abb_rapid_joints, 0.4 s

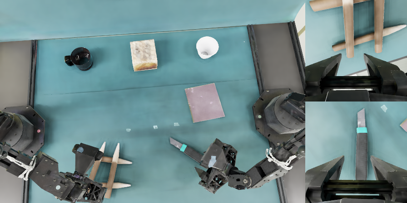R joints 45 7 43 -52 46 122, -136 -166 49, 33 48 -81, 80 -60 -3, 53. L joints -37 3 35 0 50 -105, -194 213 62, -2 -3 -100, -37 -93 4, 46. Camera -184 -9 965, 28 -1 -96, -7 -100 -1
T_ROB_R: MoveAbsJ [45.0,7.0,43.2,-51.8,45.7,121.9], vmax, fine, tool0;
T_ROB_R: g_MoveTo 52.6;
T_ROB_L: MoveAbsJ [-36.8,3.3,34.7,-0.3,49.8,-104.7], vmax, fine, tool0;
T_ROB_L: g_MoveTo 46.0;

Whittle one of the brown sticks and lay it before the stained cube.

T_ROB_R: MoveAbsJ [44.1,10.3,44.8,-54.9,43.1,125.3], vmax, fine, tool0;
T_ROB_R: g_MoveTo 52.1;
T_ROB_L: MoveAbsJ [-37.4,6.1,36.6,-0.5,46.3,-105.2], vmax, fine, tool0;
T_ROB_L: g_MoveTo 45.6;
